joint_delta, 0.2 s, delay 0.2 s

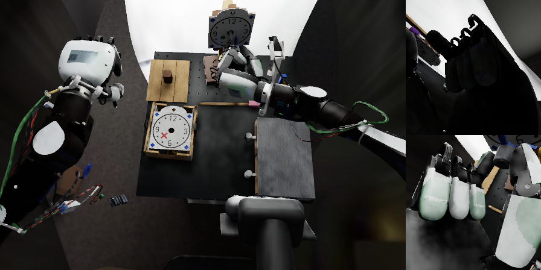R joints -21 -80 79 -67 29 -103, 578 26 201, 86 14 -49, 16 -99 0, 20, tips 40 94 68, 43 51 75, 23 76 1, 39 72 -12, 53 71 -25. L joints -1 -19 38 87 25 -25, 444 293 249, 36 -54 -76, 92 10 37, 15, tips 34 -93 74, 36 -56 80, 15 -76 10, 30 -76 -4, 44 -76 -15. Camera 114 81 784, 36 2 -93, 6 -100 0

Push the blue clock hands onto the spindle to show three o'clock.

R511477537475518519480t500501500i500500500l500500500 L500500500500500500506t500501500i500500500
